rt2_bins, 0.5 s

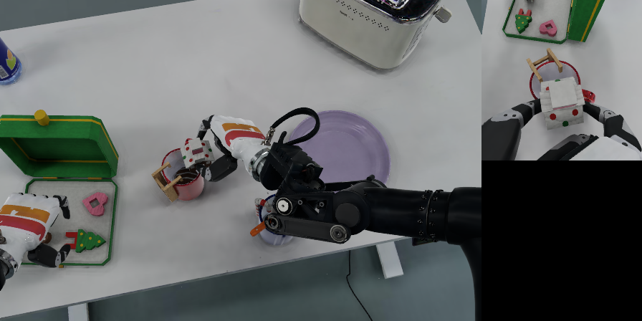R 496 21 119, 7 67 -74, 100 -6 4, 30, tips -8 105 204, -9 159 209, -16 119 145, -37 124 145, -55 128 144. L 409 265 96, -4 -20 -98, 98 -19 0, 48, tips -16 110 186, -12 185 187, 1 134 131, 21 141 129, 39 150 128. Camera 148 9 948, 37 -7 -93, -18 -98 0

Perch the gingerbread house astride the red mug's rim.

0 128 128 120 128 128 128 255 128 128 128 128 128 128 128 128 128 128 128 128 128 128 128 128 128 128 128 128 128 132 128 128 128 128 128 128 128 128 128 128 128 128 128 128 128
